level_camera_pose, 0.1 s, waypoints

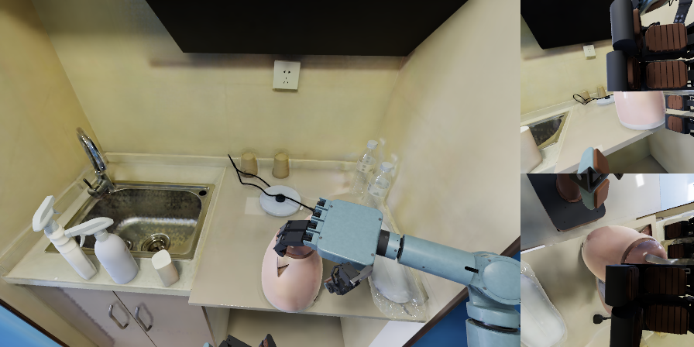R 108 456 275, 5 100 6, 63 2 -77, 94, tips -76 -59 118, -100 -163 117, -79 -180 112, -14 -81 61, 6 -92 53. L -59 574 167, -16 17 97, 98 -8 17, 93, tips -76 63 115, -96 168 113, -72 181 110, -12 82 60, 8 92 53. Base. Camera 686, 0 63 78, 100 0 0
R527614319505600506563502423094t500500500i500500500m500500500r500500500l500500500 L485644292484517597598492517093t500500500i500500500m500500500r500500500l500500500 B500500500

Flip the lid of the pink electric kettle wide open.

R528612321505600507563502422093i500501500r500500499 L485644292484517597598491518096t501502499i501499500m501499500r500500501
